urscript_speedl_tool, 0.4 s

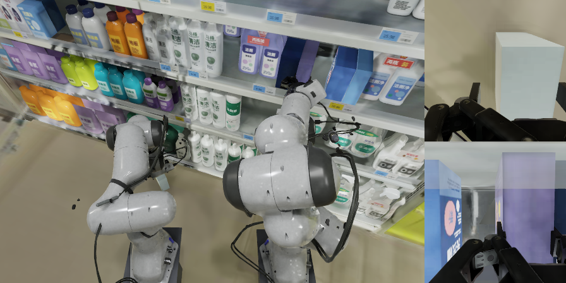R 317 709 821, 32 27 91, -94 -1 33, 48. L -361 1461 850, 0 100 0, -87 0 -49, 89. Camera 1559, -3 80 60, 100 3 0

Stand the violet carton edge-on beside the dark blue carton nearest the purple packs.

speedl(in_tool([0.001, -0.001, 0.000, 0.00, 0.00, 0.00]), a=5) # right
rq_move(232) # right
speedl(in_tool([0.000, 0.000, 0.000, 0.00, 0.00, 0.00]), a=5) # left
rq_move(0) # left
